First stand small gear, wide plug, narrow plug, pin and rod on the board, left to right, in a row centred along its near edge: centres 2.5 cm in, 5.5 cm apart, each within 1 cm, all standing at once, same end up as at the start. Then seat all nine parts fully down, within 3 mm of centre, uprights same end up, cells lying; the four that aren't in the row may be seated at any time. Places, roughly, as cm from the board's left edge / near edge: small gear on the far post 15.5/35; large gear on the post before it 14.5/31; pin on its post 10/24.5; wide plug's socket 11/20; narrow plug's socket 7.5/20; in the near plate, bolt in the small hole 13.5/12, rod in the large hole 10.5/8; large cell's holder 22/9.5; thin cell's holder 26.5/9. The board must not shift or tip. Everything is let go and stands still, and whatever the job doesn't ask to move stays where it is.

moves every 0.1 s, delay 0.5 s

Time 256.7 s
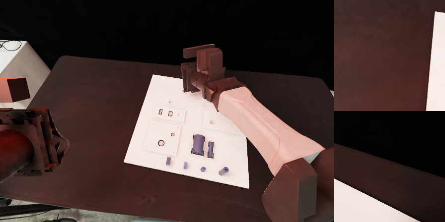C558 R519623354481553583598503521051 L447579282498566575600504499025

R540446480506502500500
R534445488508502501500
R535448487507502500500
R536454483506502500500
R539460478504502499500
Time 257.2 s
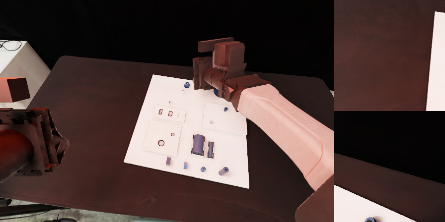C558 R529616349485553583599503516047 L447579282498566575600504499025

R533460484504502499500
R534459485505502499500
R536460481504502499500
R536462480504501499500
R531476486503503500500
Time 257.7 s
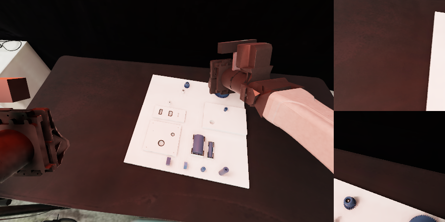C558 R542613341490556582599503510047 L447579282498566575600504499025

R523488491502503500500
R513493494502502500500
R506493497502501500500
R504492501
R503494502503501500500
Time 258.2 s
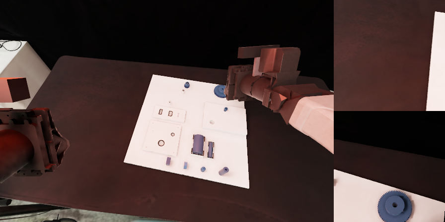C558 R554613334495560580600503504047 L447579282498566575600504499025

R502497501501500500500
R502498501
R502499501
R501499501501501500500
R500498501
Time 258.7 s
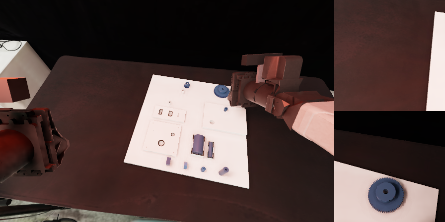C558 R555618332496562578600503503047 L447579282498566575600504499025

R500498502501501500500
R499497502
R499494502
R500491503
R500488503
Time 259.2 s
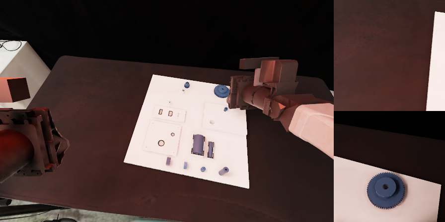C558 R555621331496564577600503503047 L447579282498566575600504499025

R501488503
R501488503
R501488503
R501488503
R500488503
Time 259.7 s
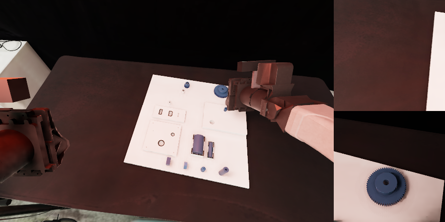C558 R555623331497565576600503502047 L447579282498566575600504499025

R501489503
R500489503
R500489502
R500489502
R500489502
R500489502
R500489502
R500490502
R500490502
R500491502
R500491502
R500491502
R500491502
R500491502
R500491502
R500491501
R500491501
R497481517504498500500
R493471534506497500500
R490470548508496500500
R487485550505495500500
R488508537499495499500
R490525529497497499500
R493529525497499500500
R495533515496500500500
R497534506495500500500
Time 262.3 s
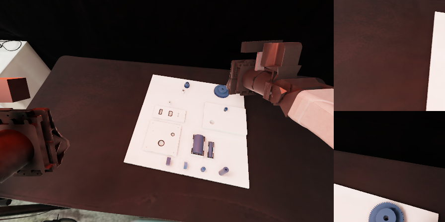C558 R554609345496556583600503503047 L447579282498566575600504499025

R498534500494500500500
R498532499495500500500
R499532498495500500500
R499531498495500499500
R499536496493500499500
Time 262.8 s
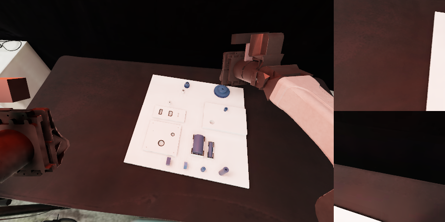C558 R551616352495558581600503504047 L447579282498566575600504499025

R499538495493500499500
R499540495493500499500
R499540495493501500500
R500539495493501500500
R499537495493501500500
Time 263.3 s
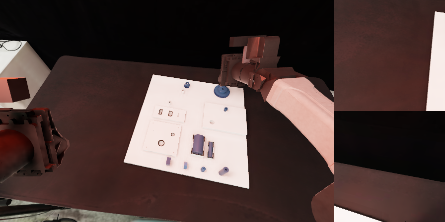C558 R551618353495558581600503504047 L447579282498566575600504499025

R500535495493500499500
R499532495494500499500
R500530495494500499500
R500530495494500499500
R500529495494500499500
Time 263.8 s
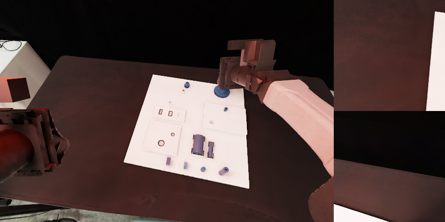C558 R551621353496559581600503503047 L447579282498566575600504499025

R500529495494500499500
R500529495494500500500
R499529495494499500500
R499529495494499500500
R499529495494499499500
R499529495494499499500
R499529495494499500500
R500530495494499500500
R499530495494499500500
R499530495494499499500
R500530495494499499500
R500530495494499500500
R499530495494499500500
R499529495494499499500
R499529495494499499500
R499530495494499500500
R499529495494499500500
R499529495494499500500
R500529495494499499500
R499533495494499499500
R500536495493499499500
R500539494492499499500
R500541494492499499500
R500541494492499499500
R500539494492499499500
R499535494493499500500
R499531495494499500500
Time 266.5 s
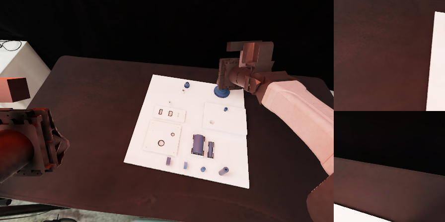C558 R551623353496560580600503502047 L447579282498566575600504499025

R499518496496499500500
R499508496498499500500
R499508496
R499509496
R499508497
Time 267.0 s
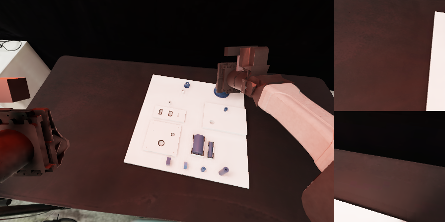C558 R551627352496562578600503502047 L447579282498566575600504499025

R499508497
R499508497
R499508497
R499508497
R499507497
R500507497
R500506497
R500506498
R500505498
R500504499
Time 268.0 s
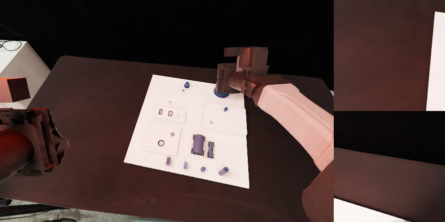C558 R551627352496562578600503502047 L447579282498566575600504499025

R500504499
R500504499
R500504499
R500504499
R500504499
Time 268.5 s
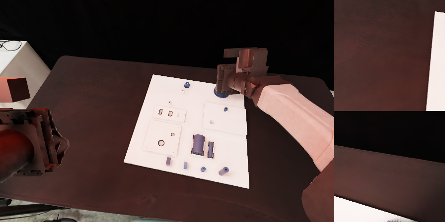C558 R551628352496563578600503502047 L447579282498566575600504499025

R500504499
R500503499
R500503499
R500503499
R500503499
R500503499
R500503499
R500503499499500500460
R500502499499500500460
R500502500499500500467
R500502499499500500471
R500502500499500500471
R500502500499500500471
R500502500
R500502500
R500502500
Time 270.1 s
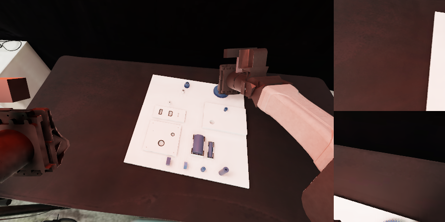C558 R551628352496563578600503502030 L447579282498566575600504499025

hold
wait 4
R500502501
R500502501
R500502501
hold
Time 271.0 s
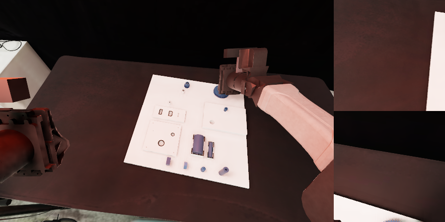C558 R551628351496564577600503502029 L447579282498566575600504499025

hold
R500502501
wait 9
R500487501502500500490
R500473502505500500490
R499465503506500500490
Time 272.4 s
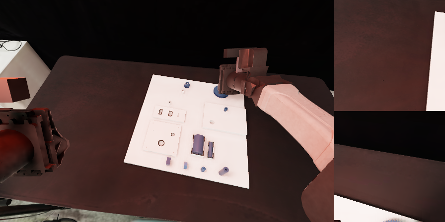C558 R551628352496563577600503502029 L447579282498566575600504499025

R500457503508500501490
R496440505509499501490
R493422506511498501490
R493423508512498501490
R480430505513495501490
R466442496510492500490
R463447493509491500490
R458446492510489500490
R457446491511489500490
R461448492511490500490
R461447493512491501490
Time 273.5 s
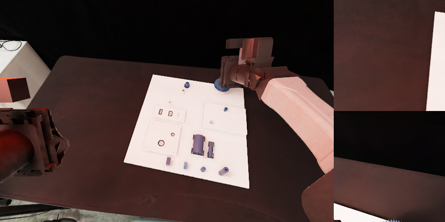C558 R548620353494561579600504505029 L447579282498566575600504499025

R461444494513491501490
R461441495513491501490
R470442495512493501490
R473455497510494501490
R474467499509494501490
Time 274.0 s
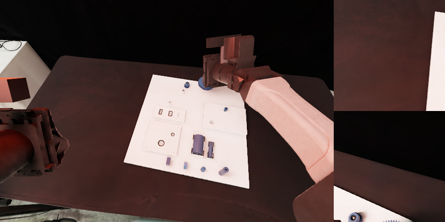C558 R530616351483556581598504518029 L447579282498566575600504499025

R477472500508495501490
R485485498505497500490
R492495497502499500490
R498503497500501499490
R501510495498502499490
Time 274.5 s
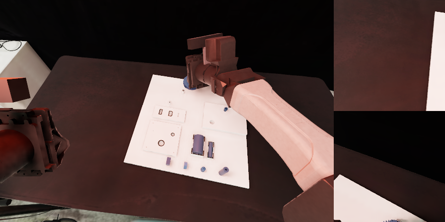C558 R518614350476553581596504526029 L447579282498566575600504499025

R501514494497502499490
R501513494497502499490
R501511495498502499490
R500508496
R500507496
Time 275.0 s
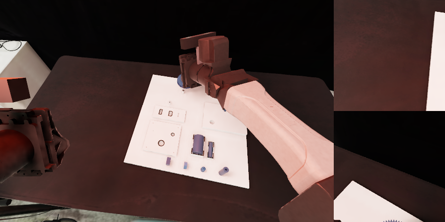C558 R514613350473551582596504529029 L447579282498566575600504499025

R500507495499502499490
R500508495498503499490
R500506496498503499490
R501502496
R501498497
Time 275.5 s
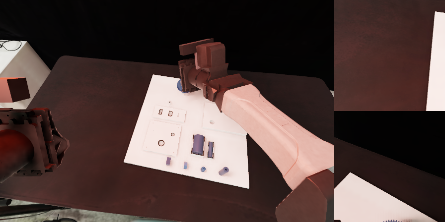C558 R514618349474553581596504529029 L447579282498566575600504499025

R501494497
R501493497
R501493497
R501493497
R501493497
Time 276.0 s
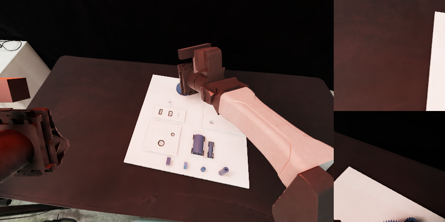C558 R514622349474555580596504528029 L447579282498566575600504499025

R501493497
R501493497
R501493497
R501493498
R501493498
R502492499
R501492499
R501492499
R501492499
